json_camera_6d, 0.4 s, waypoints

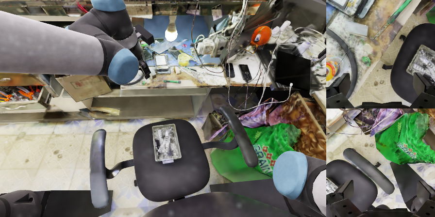R 489 -121 378, -3 54 84, 80 52 -31, 85. L -95 -167 606, 17 39 91, 62 68 -40, 85. Camera 561, 3 -51 -86
{"right": {"position": [0.489, -0.121, 0.378], "rotation": [0.605, -0.662, 0.443, 0.796, 0.521, -0.309], "gripper": 0.085}, "left": {"position": [-0.095, -0.167, 0.606], "rotation": [0.770, -0.625, 0.128, 0.617, 0.676, -0.403], "gripper": 0.085}}

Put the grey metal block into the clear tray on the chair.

{"right": {"position": [0.489, -0.121, 0.378], "rotation": [0.605, -0.662, 0.443, 0.796, 0.521, -0.309], "gripper": 0.085}, "left": {"position": [-0.060, -0.191, 0.691], "rotation": [0.808, -0.589, -0.018, 0.526, 0.734, -0.430], "gripper": 0.085}}
